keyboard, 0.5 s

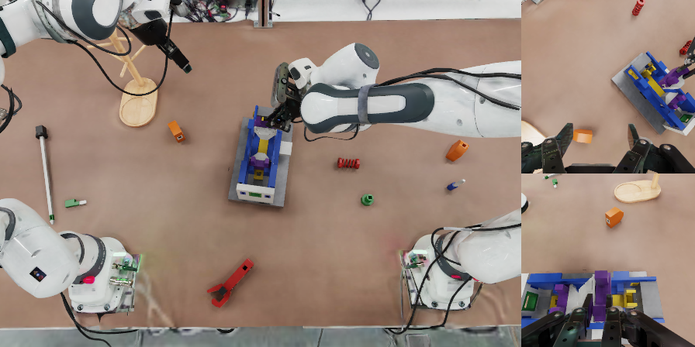R 29 809 461, -54 84 4, 13 4 99, 17. L -218 682 567, 31 95 5, 63 -17 -76, 70. Camera 1039, 0 94 34, 100 0 0

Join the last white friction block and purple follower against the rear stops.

R> d1 f11 w1 x17 L> a41 f52 s25 k10 q9 x1
